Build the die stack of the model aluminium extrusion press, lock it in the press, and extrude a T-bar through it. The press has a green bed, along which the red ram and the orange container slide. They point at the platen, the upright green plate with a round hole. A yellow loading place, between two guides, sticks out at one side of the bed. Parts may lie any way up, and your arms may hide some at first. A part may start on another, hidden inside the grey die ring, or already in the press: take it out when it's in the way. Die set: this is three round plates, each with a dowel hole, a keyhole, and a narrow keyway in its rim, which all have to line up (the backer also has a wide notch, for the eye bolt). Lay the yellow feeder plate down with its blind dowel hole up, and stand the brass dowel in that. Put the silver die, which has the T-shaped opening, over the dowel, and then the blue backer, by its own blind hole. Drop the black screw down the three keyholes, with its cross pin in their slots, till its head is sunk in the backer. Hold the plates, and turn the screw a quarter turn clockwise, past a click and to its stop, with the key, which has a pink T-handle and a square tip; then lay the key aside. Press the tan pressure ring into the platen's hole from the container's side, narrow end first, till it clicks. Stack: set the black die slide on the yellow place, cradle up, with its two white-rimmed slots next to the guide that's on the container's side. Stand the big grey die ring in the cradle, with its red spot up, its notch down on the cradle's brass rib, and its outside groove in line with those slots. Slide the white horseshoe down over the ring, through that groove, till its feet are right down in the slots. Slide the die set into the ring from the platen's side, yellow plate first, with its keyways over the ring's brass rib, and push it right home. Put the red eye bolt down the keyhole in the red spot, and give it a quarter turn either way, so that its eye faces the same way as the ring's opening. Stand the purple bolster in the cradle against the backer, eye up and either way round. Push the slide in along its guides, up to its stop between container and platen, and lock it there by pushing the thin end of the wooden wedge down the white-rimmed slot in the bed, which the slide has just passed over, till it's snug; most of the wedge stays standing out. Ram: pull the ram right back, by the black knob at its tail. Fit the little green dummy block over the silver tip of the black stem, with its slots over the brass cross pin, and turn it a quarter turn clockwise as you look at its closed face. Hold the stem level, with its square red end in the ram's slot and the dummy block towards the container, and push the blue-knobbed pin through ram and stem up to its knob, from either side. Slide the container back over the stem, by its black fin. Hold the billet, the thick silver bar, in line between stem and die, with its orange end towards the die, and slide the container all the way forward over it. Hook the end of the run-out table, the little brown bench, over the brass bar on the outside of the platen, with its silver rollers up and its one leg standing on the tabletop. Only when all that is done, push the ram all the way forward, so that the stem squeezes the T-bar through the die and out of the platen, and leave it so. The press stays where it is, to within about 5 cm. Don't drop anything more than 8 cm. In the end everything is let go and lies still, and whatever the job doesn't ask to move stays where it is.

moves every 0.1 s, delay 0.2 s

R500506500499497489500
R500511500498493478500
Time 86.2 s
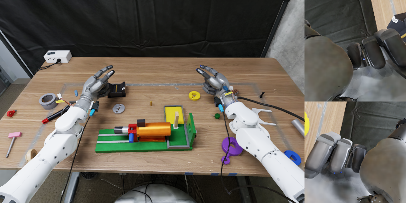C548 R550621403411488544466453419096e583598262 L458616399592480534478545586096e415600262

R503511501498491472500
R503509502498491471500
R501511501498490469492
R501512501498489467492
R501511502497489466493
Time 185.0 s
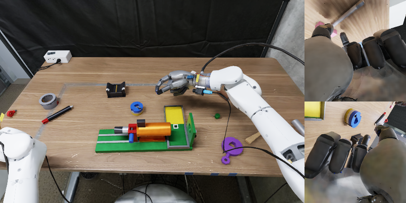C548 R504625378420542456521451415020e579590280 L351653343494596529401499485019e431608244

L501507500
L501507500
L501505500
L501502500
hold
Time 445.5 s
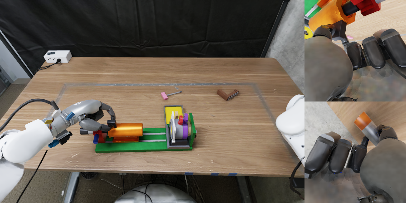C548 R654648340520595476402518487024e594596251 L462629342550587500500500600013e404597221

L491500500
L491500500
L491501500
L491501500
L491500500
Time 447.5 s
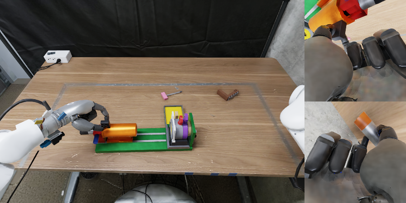C548 R647638345519596479404514477024e597594249 L456629342550587500500500600013e402595221

R461462512503477502500
R457463510503475502500
R454464509504473502500
R452466508505473502500
R452470506505474502500
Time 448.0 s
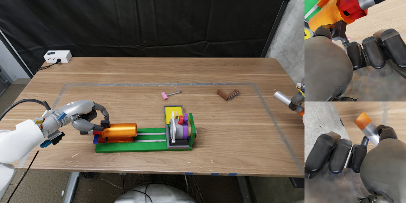C548 R626620352519598492420511442024e605590240 L456629342550587500500500600013e402595221

R450473505505474502500e514486484
R449475504505476501500e513486487
R449477503505477500500
R445481502505478501500
R445483502505480501500
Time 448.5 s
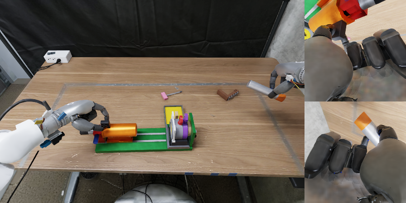C548 R599607356513599509453514413024e610585232 L456629342550587500500500600013e402595221

R442486501505482500500
R440487501506483499500
R437490499505485499500
R437493498505487498500
R435496496505490497500
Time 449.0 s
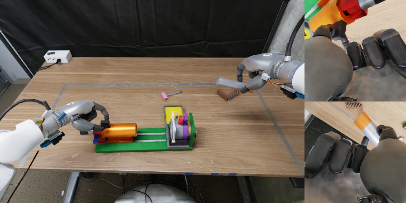C548 R570600357508598521483522404024e609585233 L456629342550587500500500600013e402595221

R434498495505492497500
R433502492504494497500
R433505491503496496500
R431510487502497496500e467521531
R430512486502497496500e458524526
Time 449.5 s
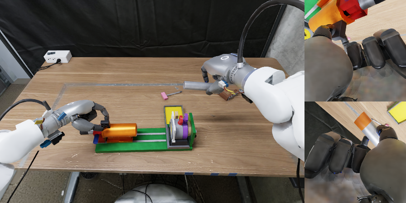C548 R542599356513595530496531405024e603590243 L456629342550587500500500600013e402595221

R435518484501498496500
R441523483500500496500
R451528481499500496500
R457531479499500497500
R471534480499501497500e469515473
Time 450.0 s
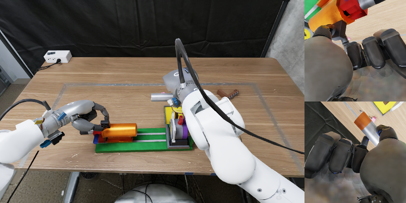C548 R515606350523591534499535407024e584601250 L456629342550587500500500600013e402595221

R477538478497500498500e476512467
R487537482497500499500
R492534486
R497520493
R499510496e497501492
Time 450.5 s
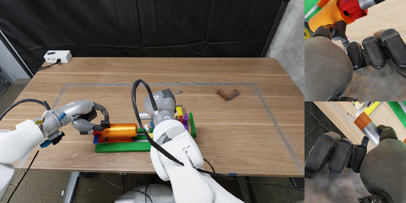C548 R503621343527590534499535406024e572607241 L456629342550587500500500600013e402595221

R500502499e498501495
hold
hold
hold
hold
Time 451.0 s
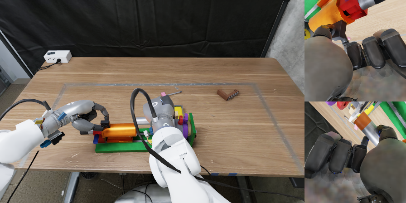C548 R503624342527590533499534406024e571607238 L456629342550587500500500600013e402595221

R500503500500500501500
R501506500500499502500
R502507499
R504508499500500500500
R502509499
R503509499
R502509499
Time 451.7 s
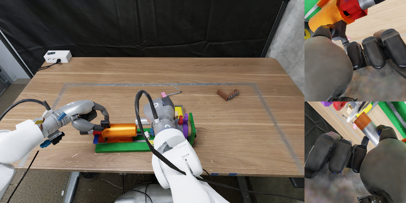C548 R503626342524591534499535406024e572607237 L456629342550587500500500600013e402595221

R502509499e500500493
R502509499e500500493
R501509498
R500508499
R500507499
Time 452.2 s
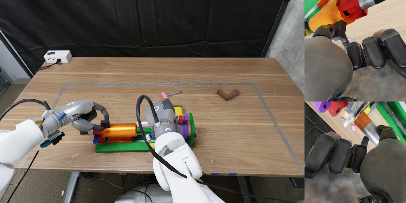C548 R503629342525591534499535406024e572607235 L456629342550587500500500600013e402595221

R500507499
R500508499
R500508499
R500508499
R499509499
